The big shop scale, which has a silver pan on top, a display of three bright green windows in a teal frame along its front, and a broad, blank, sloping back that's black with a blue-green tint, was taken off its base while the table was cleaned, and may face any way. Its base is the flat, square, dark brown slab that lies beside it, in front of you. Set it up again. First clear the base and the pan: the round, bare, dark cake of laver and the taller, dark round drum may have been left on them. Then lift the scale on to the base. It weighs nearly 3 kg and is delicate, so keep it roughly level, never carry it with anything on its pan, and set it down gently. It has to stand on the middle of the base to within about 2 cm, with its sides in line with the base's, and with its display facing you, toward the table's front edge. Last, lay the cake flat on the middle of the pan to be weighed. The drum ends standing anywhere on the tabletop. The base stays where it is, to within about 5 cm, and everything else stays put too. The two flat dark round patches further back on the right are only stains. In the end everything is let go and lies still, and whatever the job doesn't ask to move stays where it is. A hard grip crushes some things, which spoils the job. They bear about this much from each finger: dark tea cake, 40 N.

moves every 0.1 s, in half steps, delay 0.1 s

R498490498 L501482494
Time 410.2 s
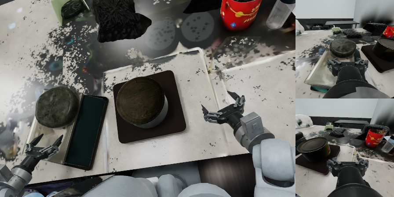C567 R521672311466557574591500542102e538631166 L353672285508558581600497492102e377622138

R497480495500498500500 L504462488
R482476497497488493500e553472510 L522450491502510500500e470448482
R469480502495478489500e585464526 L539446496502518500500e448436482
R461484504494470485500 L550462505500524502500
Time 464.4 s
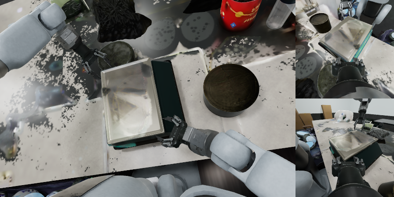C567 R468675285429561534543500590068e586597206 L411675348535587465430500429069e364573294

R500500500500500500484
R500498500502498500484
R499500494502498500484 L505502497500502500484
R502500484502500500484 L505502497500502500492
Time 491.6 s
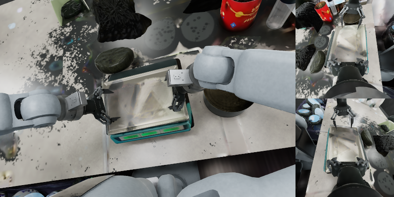C567 R477667315449585512495483598102e583562262 L430666308537589526525518405102e339537264

Le510490501
hold
hold
hold
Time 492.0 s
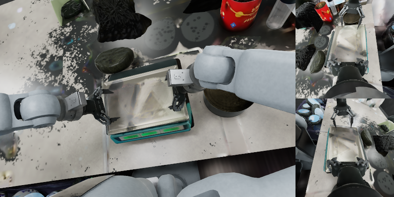C567 R477666315449585512495483598102e582561262 L430666308537589526525518405102e340536263

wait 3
R494490515 L486494510
R486480530 L471488520
R479474547498502498500 L454482538500496500500
R474474557496502499500 L447480545498496500500
R481482546 L460484537
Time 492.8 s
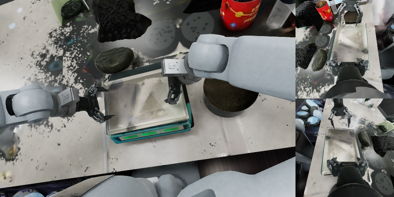C567 R474663320449585512496484599102e579558266 L425665310537589525524517404102e338535260

R479490545496502501500 L460488541496496497500
R470492552490504503500 L453490544493496495500
R468490564490504503500 L441488560494494497500
R468498566487504504500 L445494561492494497500
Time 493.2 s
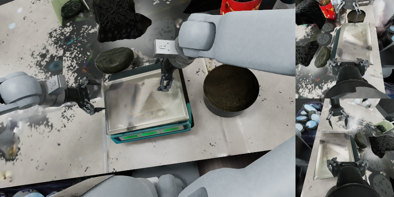C567 R468659332447585508498489599102e571553278 L415662318539590521526511404102e335535256

R468504566485504504500 L448500563491492495500
R468508568487506504500 L446504563491492495500
R466508568487506504493 L448508563490494497494
R466510566485506504493 L450510564490494497494
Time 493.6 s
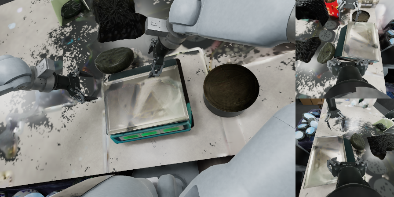C567 R462659343445583502501498600102e562553288 L407662327542589516529504405102e335536257

R466510568485506504495 L450512564491492495500e498538530
R466514566485506506500 L452512566491492495500e499542532
R466516566485506506500 L452512566489492494500
R466518566485506504500 L452510568490492497500
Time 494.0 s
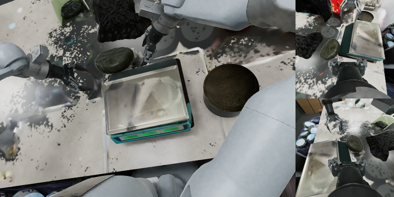C567 R453661357441580494505512599095e548558301 L397665339545589509533493406096e336544265

R465526562485506504500 L454514568490492497500
R465536558487506504500 L456518566491494495495
R468544554487506504500 L456520566493494495500e518560545
R472552542489506505495 L460528567492492497495e520568545
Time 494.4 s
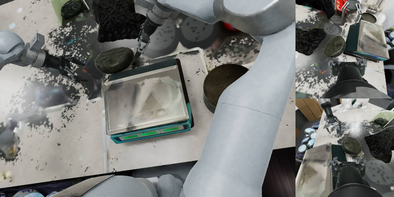C567 R446666368438577488508522597095e535567309 L389669350548588503536483408094e341552275

R475562535490506503495 L470538564492492497500
R476566527490504503500 L475542561492494497500
R479562519494502501500 L478540551496496497500
R486554510 L485536544498496500500
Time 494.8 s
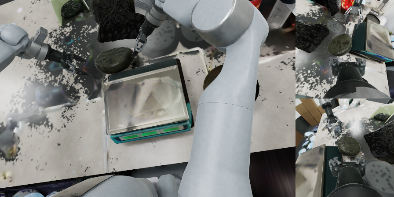C567 R440677375435575484510529595091e523580314 L385677360551586498538476411090e347566284

R491542505 L491530533
R492534503 L496524528500496498500
R494524501 L493516519
R494520499 L496514514
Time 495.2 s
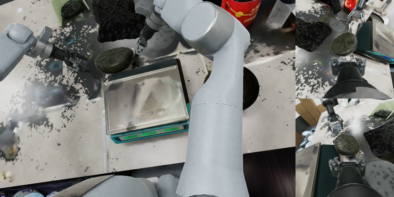C567 R439685376435575484511530595091e518587315 L384683366552586498539474412090e352576289

R494518497 L500512512
R494518497 L501512508
R496516497 L499510508
R496514497 L501508508
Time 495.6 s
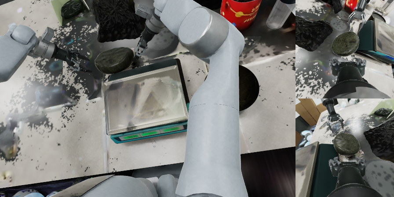C567 R438689376435575484511530595091e516590315 L384686367552586498540474412090e354580290

R496514497 L503508508
R495514495 L501510508
R497510495 L499506506
R498506498 L499502504
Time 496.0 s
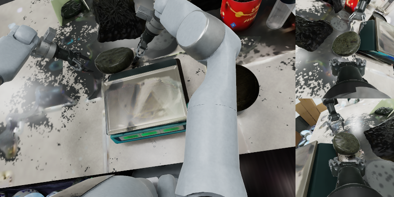C567 R438691376435575484511530595091e515591315 L384688368552586498540474412090e356583291

Re494494501
R496502497e494492501
R501502496
hold
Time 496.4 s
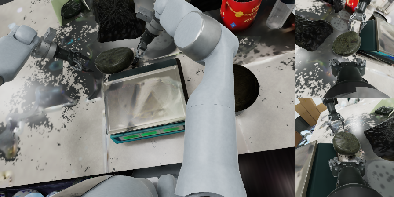C567 R437692376435574484511530595091e514591316 L384688369551586498540474412090e356583291

hold
hold
hold
hold
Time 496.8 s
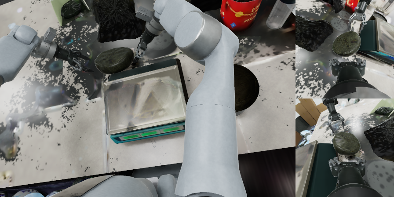C567 R437692376435575484511530595091e514591316 L384688369552586498540474412090e356583291

hold
hold
R498514502 L502518500500502498500
R496530501502498502500 L504536501501502494500
R486536500 L510540503
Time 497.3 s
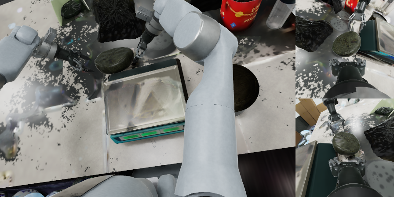C567 R437693376435574484510529595091e512592316 L385690369553585498538474411090e357586291

R482530499498498500500 L511528510500498498500
R482514501 L512512512
R489508505 L505508507
R493504503 L505502507
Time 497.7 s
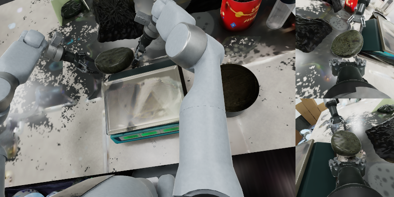C567 R434697376435574483509530595091e507598315 L387695370555584498538473412090e361593292

R492504501 L507500505
R492504499 L508500501
R492502497 L506500501
R492500497 L506500501500500498500
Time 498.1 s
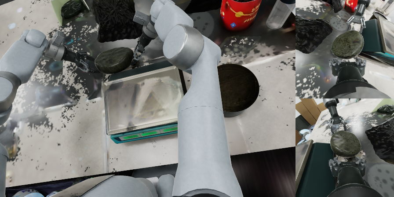C567 R432698377435574483509530595091e506599315 L389696370555584498538473412090e362594292

R489498494500500502500 L508498501
R488496496 L512498500500502498500
R489496494499498504495 L516498498501502496495
R485494494499498504495 L518498499501502496495
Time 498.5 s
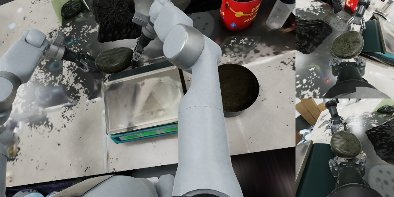C567 R431698376435574483509530595091e506599315 L389695371555583498538473411090e362594292

R481494491497498504494 L520496499499502496494
R477494489497498504494 L523496497499502496494
R477494491499498504494 L522496499501502496494
R477494489499496506494 L525496498501502496494
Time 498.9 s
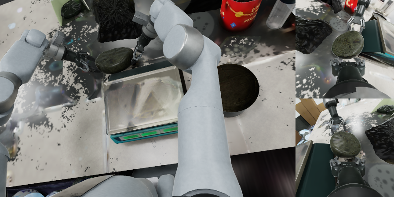C567 R432697377435574483510530595084e506599315 L389695371555583498538473411084e363595292

R478494487497496506494 L525498496499502496494
R476494486497498506495 L523498495499504496495e504508501
R473494488497498504494 L523496497499504496494
R475494488497498504507 L527496498499502494494
